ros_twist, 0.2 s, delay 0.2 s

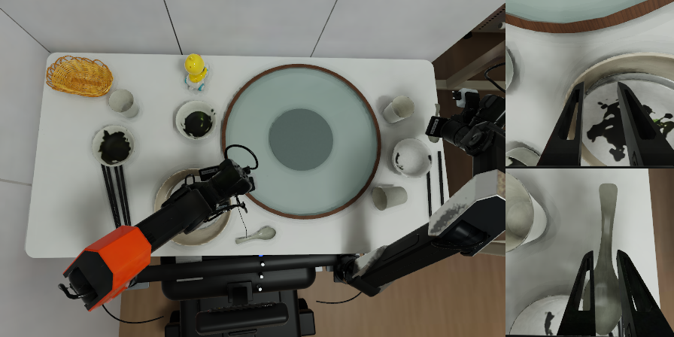R 411 -545 84, 53 -10 -84, -15 -99 2, 16. L 248 58 83, 35 -11 -93, -92 -23 -32, 27. Camera 150 7 853, 17 -5 -98, -1 -100 5

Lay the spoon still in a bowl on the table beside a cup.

right_twist: {linear: {x: 0.033, y: -0.026, z: -0.070}, angular: {x: 0.06, y: 0.29, z: 0.15}}
right_gripper: {position: 0.000}
left_twist: {linear: {x: 0.092, y: 0.045, z: 0.011}, angular: {x: 0.15, y: -0.10, z: 0.05}}
left_gripper: {position: 0.028}
